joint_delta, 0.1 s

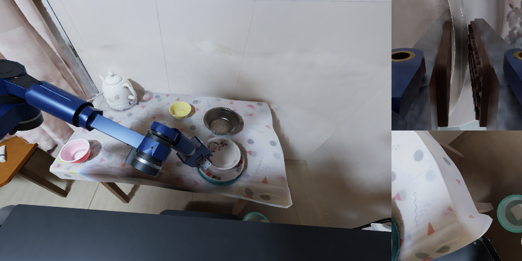R joints 98 -54 -152 -62 -145 -91, 251 -501 395, 56 6 -83, -49 -78 -39, 75. L joints 8 74 -107 -52 61 24, 341 -15 83, 28 -33 -90, -58 69 -44, 8. Torso joints 30. Base. Head 4 51. Camera 21 6 671, 62 5 -78, 7 -100 0

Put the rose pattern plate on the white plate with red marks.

L516508514506497513492 B500500500 E499500
